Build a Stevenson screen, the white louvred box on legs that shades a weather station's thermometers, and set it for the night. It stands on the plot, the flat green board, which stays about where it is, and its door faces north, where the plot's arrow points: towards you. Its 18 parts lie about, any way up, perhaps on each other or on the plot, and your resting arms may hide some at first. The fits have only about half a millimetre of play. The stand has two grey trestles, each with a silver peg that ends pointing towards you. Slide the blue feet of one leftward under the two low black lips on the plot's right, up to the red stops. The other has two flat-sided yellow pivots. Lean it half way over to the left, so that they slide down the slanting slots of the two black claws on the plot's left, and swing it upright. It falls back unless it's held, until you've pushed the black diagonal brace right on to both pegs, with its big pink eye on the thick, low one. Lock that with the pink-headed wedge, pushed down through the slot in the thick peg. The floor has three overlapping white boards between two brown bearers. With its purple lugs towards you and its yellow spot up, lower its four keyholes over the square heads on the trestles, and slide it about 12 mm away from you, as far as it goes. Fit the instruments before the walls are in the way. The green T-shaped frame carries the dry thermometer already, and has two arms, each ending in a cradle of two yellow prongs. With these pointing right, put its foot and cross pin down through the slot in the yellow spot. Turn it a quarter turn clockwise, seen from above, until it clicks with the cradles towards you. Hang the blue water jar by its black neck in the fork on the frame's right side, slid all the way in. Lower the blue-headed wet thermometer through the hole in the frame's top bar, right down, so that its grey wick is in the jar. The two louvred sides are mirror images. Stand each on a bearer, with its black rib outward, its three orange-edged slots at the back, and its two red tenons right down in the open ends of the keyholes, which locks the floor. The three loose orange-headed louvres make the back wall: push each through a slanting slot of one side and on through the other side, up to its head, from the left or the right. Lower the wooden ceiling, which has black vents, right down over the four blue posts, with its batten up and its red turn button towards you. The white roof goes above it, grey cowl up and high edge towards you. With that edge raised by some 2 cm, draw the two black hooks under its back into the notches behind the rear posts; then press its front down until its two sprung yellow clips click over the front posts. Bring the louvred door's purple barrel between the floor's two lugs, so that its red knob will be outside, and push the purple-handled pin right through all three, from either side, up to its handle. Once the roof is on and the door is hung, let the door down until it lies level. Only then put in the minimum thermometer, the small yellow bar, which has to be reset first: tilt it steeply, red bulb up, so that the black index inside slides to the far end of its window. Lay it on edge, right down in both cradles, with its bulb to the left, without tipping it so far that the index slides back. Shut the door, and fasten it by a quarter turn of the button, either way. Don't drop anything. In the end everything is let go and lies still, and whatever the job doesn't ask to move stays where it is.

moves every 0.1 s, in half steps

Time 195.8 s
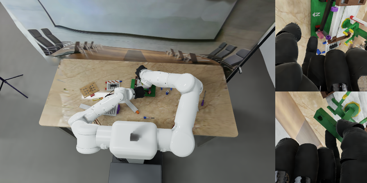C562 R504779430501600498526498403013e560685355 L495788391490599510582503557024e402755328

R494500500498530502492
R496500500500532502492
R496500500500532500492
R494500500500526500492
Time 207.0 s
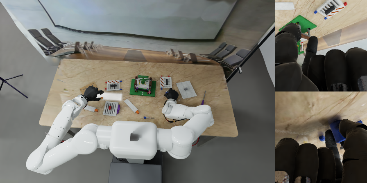C562 R558823415448556565422500437019e592734331 L427767381545589506522482596024e373727268

R500464500
R502454504
R500452504
R500470502
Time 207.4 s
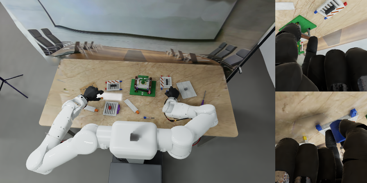C562 R558816415448555565422500437019e595730330 L427767381545589506522482596024e373727268

R498488502
hold
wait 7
R484482507500484500490 L519498515496488496500
R469466512500468500490 L538496530491478490500
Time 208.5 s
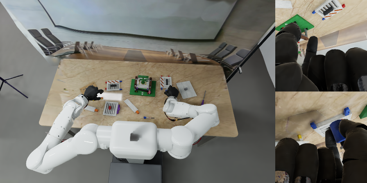C562 R555813416442555560428500431018e597727330 L429767383547588507514484598024e372727271

R467458514500466498490 L564492531491484490500
R469462512498466498490 L570494530492488492500
R478472509500476500490 L555496519494494494500
R482474509500480500490 L553498515496500496500
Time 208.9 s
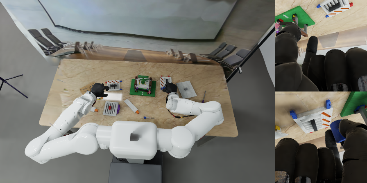C562 R549806418431556546444499417018e599720330 L440766388552585506504490599024e368724283

R472476508498472498490 L563498521496498494500
R479474511500476498490 L555498517
R483480511500480500490 L553496515498502500500e507524554
R478482509500476500490 L565494516496500496500e528582541
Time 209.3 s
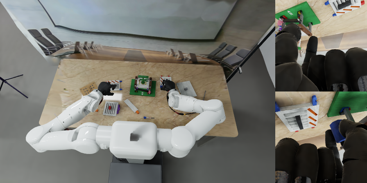C562 R544801420424556532460498409018e600716331 L451767391553585504503494600024e368723296

R479482511500476498490 L573490520498502494500
R477484511500476498490 L575490520500502494500
R475484511498474498490 L575492516500502496500
R477488511498474498490 L571494512500504496500
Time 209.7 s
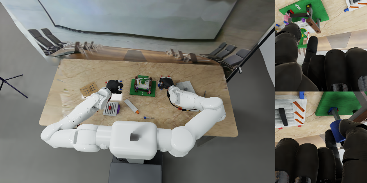C562 R539798422420557519475497403018e599713333 L464767394555584502504496600024e375739304

R477488511500474500490 L571494508500506498500
R474492509500474500490 L572496506500508500500
R479494511500476498490 L570496504500508500500
R477496511500476498490 L568498504500508502500
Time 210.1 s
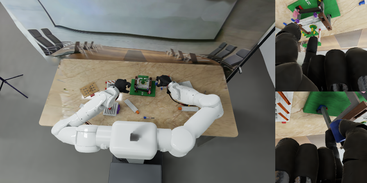C562 R533795424417556502496497400018e595712337 L479766395554584498509496599024e384748314

R477498511500474498490 L572498504500508502500
R477498511500476498490 L570496504502508502500
R477500513500478498490 L572498502502508502500
R475500511498476498490 L574500500500508504500
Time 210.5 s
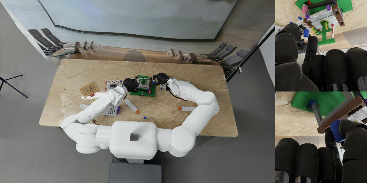C562 R527794426419557487514496401018e590712342 L493766395552585496515496599024e394752323

R476502507498478498490 L568500500500508504500
R470506508500484500490 L568500500502508504500
R464514508500488500490 L568504498502510504500
R462516504498490498490 L566504496502510504500
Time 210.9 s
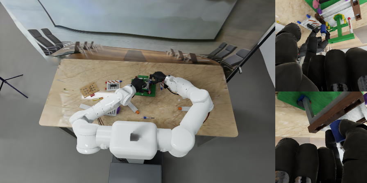C562 R521795428421557477524495403018e584714346 L507767394549587493521495598024e404755330

R478510501 L552506497504508506500
R492504498 L544508494504506508500
R500504498 L534510494504504506500
R500504498 L528506496504504504500
